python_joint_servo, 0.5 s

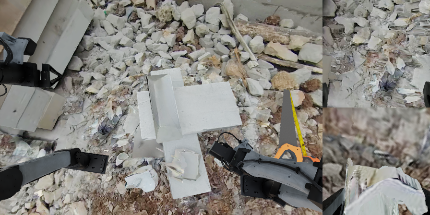R joints 63 96 26 -25 13 107, 111 -268 43, 16 -18 -97, -69 -72 1, 73. L joints 13 76 97 -83 5 12, 272 450 416, 48 2 -88, 0 -100 -2, 98. Camera 61 -2 822, 32 11 -94, 13 -99 -7
right.servo_j([1.097, 1.680, 0.458, -0.433, 0.229, 1.869])
right.gripper.move(0.073)
left.servo_j([0.228, 1.325, 1.699, -1.450, 0.089, 0.211])
left.gripper.move(0.098)

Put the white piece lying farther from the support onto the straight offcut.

right.servo_j([1.265, 1.308, 0.740, -0.982, 0.356, 1.904])
right.gripper.move(0.032)
